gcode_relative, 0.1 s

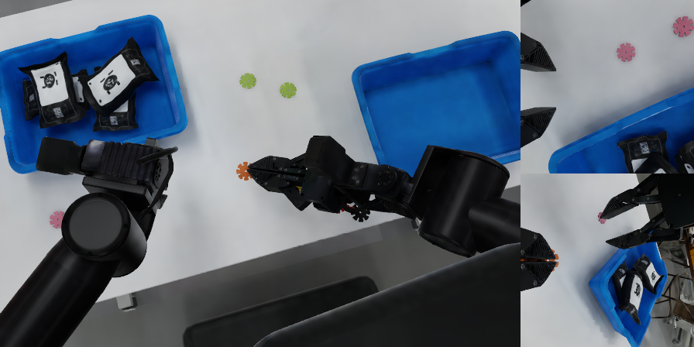R 349 0 117, 44 69 -57, 83 -56 -3, 2. L 379 160 105, 12 -7 -99, 89 -43 13, 43. Camera 149 49 1008, 21 -6 -97, -26 -97 0

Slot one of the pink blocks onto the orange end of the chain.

T1 G91 G1 X0.6 Y-0.5 Z-0.2 A1.6 B2.1 C0.1 S0.0
T2 G91 G1 X0.1 Y14.6 Z-5.1 A0.5 B1.1 C0.9 S43.4
